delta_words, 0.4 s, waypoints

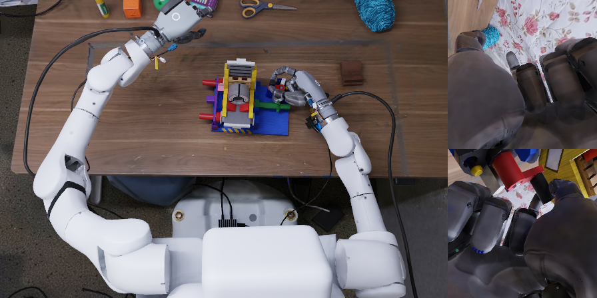R 145 1140 556, -84 50 21, -23 1 -97, 16, tips -54 -156 227, -53 -178 227, -25 -142 131, -7 -151 124, 12 -154 121. L -50 1017 687, 36 74 56, 39 -67 63, 37, tips -55 142 227, -56 189 228, -20 146 129, -1 148 123, 18 153 118. Camera 1279, 0 96 29, 100 0 0

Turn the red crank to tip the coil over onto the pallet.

R right 24 down 1 away 26 tipaway 0 close 16 L right 0 open 1t500501500i500500500
